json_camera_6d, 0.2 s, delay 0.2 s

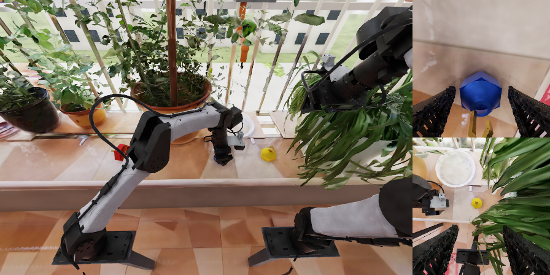R 324 -83 445, -4 30 95, 100 -2 5, 73. L 70 84 681, 12 69 72, 15 70 -70, 85. Camera 568, 1 -70 -72
{"right": {"position": [0.324, -0.083, 0.445], "rotation": [-0.037, -0.954, 0.299, 0.999, -0.024, 0.049], "gripper": 0.073}, "left": {"position": [0.070, 0.084, 0.681], "rotation": [0.982, -0.189, 0.016, 0.146, 0.702, -0.697], "gripper": 0.085}}

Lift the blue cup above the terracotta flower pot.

{"right": {"position": [0.324, -0.083, 0.445], "rotation": [-0.038, -0.954, 0.299, 0.999, -0.024, 0.049], "gripper": 0.093}, "left": {"position": [0.070, 0.082, 0.681], "rotation": [0.980, -0.196, 0.011, 0.149, 0.706, -0.692], "gripper": 0.044}}
